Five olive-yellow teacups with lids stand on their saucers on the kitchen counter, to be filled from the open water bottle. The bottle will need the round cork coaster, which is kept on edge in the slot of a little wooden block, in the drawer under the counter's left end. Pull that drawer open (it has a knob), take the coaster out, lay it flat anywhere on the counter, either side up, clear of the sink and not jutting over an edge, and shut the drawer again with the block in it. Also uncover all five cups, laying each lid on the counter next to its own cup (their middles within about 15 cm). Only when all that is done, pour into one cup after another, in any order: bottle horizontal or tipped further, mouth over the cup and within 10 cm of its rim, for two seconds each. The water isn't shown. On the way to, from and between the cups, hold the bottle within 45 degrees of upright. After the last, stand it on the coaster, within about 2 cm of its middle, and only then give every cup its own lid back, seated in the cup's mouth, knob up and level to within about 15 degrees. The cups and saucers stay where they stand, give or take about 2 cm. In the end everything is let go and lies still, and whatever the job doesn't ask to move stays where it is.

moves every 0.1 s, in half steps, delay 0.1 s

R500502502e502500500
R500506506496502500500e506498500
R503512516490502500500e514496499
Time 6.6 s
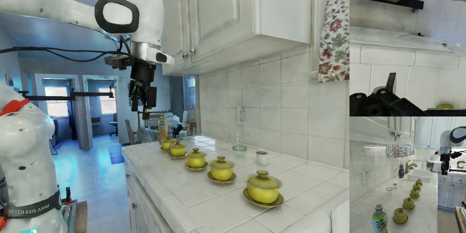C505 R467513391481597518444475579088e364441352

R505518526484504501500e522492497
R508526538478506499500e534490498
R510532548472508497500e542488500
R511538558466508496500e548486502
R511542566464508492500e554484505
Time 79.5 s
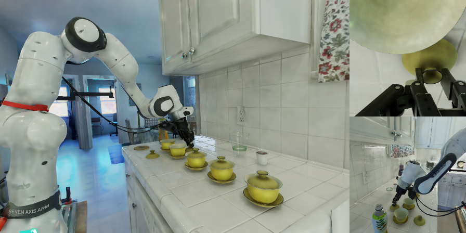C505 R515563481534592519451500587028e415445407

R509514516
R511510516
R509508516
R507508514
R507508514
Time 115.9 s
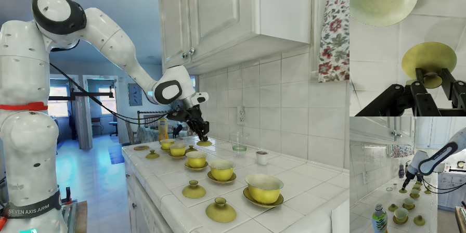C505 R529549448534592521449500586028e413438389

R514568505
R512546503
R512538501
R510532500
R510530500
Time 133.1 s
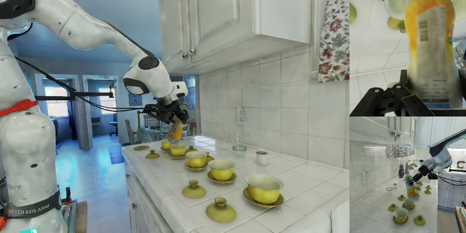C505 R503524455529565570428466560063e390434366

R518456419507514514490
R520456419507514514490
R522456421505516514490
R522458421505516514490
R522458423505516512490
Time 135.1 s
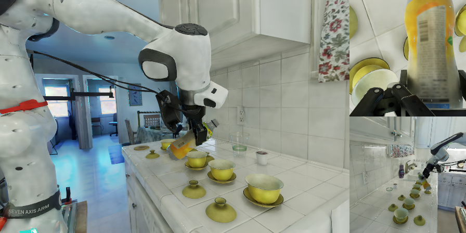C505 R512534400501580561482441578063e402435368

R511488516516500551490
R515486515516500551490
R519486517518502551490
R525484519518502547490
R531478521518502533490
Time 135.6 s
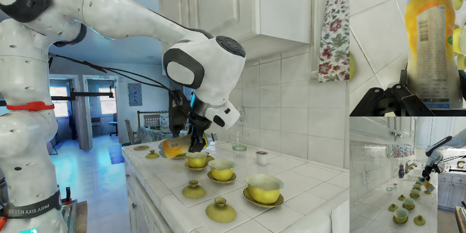C505 R508539399474571566505433574063e418438373

R533476520515502531490
R531472523517502531490
R529470523517502531490
R533470520517502529490
R533472518517502529490
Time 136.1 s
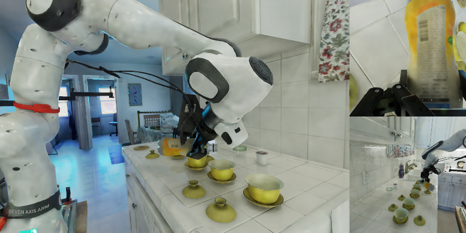C505 R507542400460560569521432571063e432445376

R535468520515502519490
R535464520512502509490
R533460522510502504490
R529452525510502500490
R527450525510502498490
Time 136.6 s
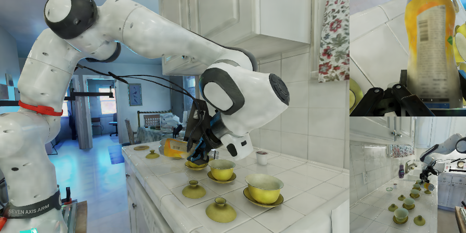C505 R508544399455555570528434569063e439450376

R525450525510502498490
R521460519508502498490
R513474511
R504488506
R500496502
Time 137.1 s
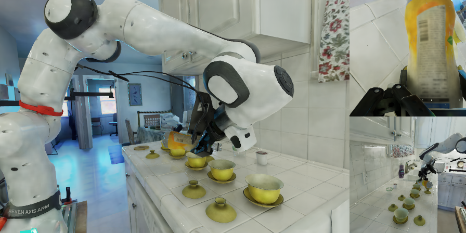C505 R512538402456552573527430566063e439450376

hold
hold
hold
hold
hold
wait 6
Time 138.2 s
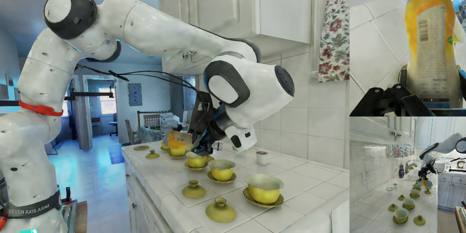C505 R512538402456552573527430566063e439450376

hold
hold
hold
hold
hold
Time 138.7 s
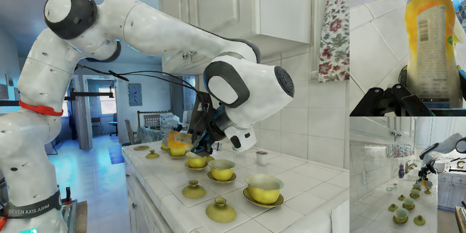C505 R512538402456552573528430566063e439450376

hold
hold
hold
hold
hold
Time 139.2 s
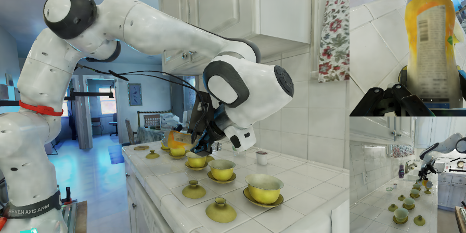C505 R512538402456552573528430566063e439450376

hold
hold
R500498500495500486490
R500492500493500472490
R500486500490498458490
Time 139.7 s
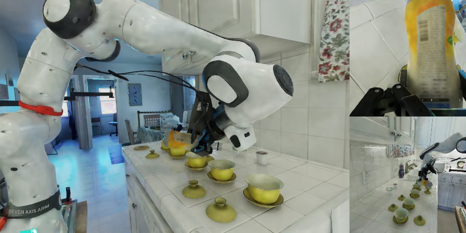C505 R513538402459554573526430566063e436448376

R494480498488496451490
R492478492485496445490
R492480490485494443490
R491482488485494443490
R495484486485494443490
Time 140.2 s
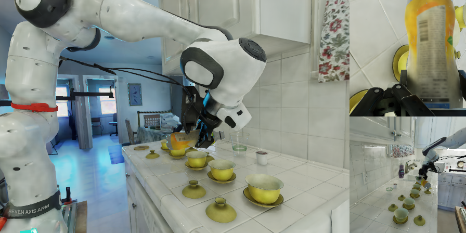C505 R515534403479570568504431572063e421440374

R499484486483494443490
R503484486483494443490
R507482488483494443490
R509482488483492443490
R515480485481492443490
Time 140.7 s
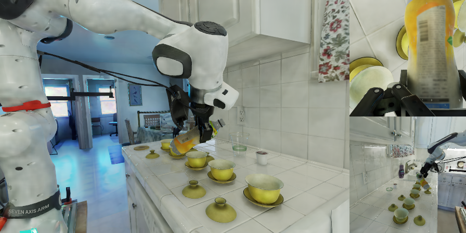C505 R518530401505578562483440578063e404435369

R521478481481494443490
R534472462482498449490
R545466446482502455490
R545468444486504465490
R549470436489506473490
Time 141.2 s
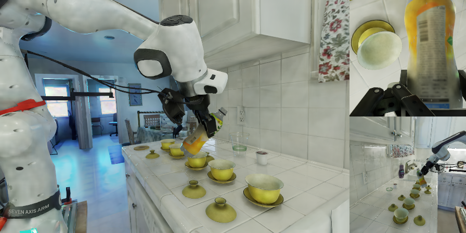C505 R525525396530579554471454584063e394434366

R553474425489508478490
R556476419491510482490
R560484413494512490490
R566488409498514498490
R572496409498514502490
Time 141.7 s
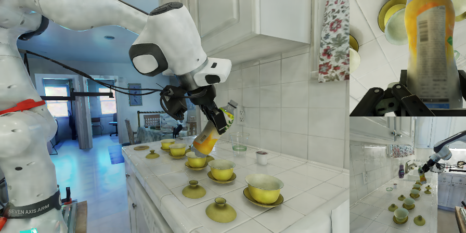C505 R531521383541577549477457587063e394434365

R564512419505514518490
R555526431511512531490
R538532456516506541490
R527534475518502545490
R520532491520500547490
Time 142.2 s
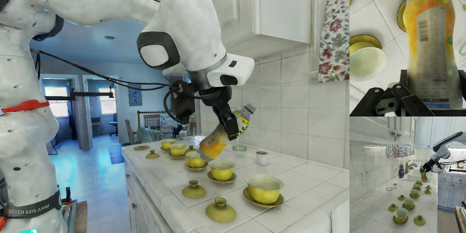C505 R534525373532579553493446584063e404435367

R514532497522498547490
R512532499522496547490
R512532495522496547490
R514532493522496549490
R514534491522496549490
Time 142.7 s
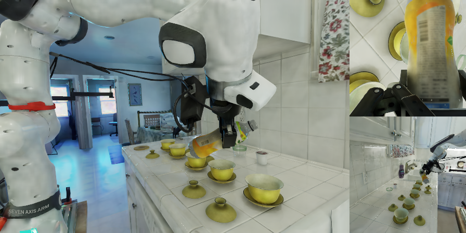C505 R531529375508574567512433573063e419439369

R518536491522496549490
R520536489520496547490
R521530487514494535490
R521528487511494531490
R520524491513494531490
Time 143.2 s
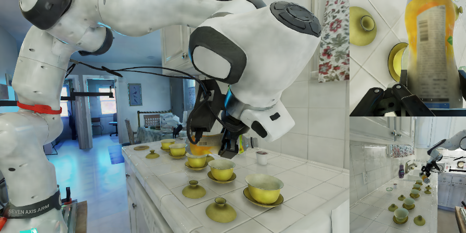C505 R530534375490564576530429564063e435447369

R518520493515494531490
R518522491515494531490
R518524489515494531490
R518522489511494524490
R518516489507494516490
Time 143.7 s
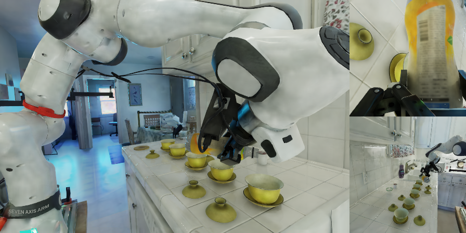C505 R530537376480554582542429557063e445454367

R516510491502496508490
R514504493500496506490
R512500495500496504490
R510500496502496504490
R510504494
